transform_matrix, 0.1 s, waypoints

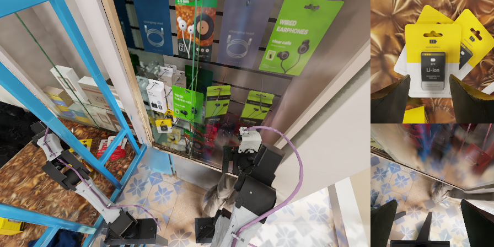R 190 -242 303, 83 2 -56, 1 -100 -1, 87. L 384 618 68, 37 33 -87, 77 -64 9, 53. Camera -82 -61 866, 62 1 -78, -1 -100 -3
right matrix: 0.557 0.011 0.831 0.190 -0.004 -1.000 0.016 -0.242 0.831 -0.012 -0.557 0.303; gripper: 0.087
left matrix: 0.522 0.767 0.374 0.384 0.699 -0.636 0.328 0.618 0.489 0.091 -0.867 0.068; gripper: 0.053

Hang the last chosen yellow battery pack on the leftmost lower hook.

right matrix: 0.556 0.011 0.831 0.190 -0.003 -1.000 0.016 -0.242 0.831 -0.011 -0.556 0.303
left matrix: 0.524 0.764 0.376 0.391 0.696 -0.639 0.327 0.617 0.490 0.090 -0.867 0.062
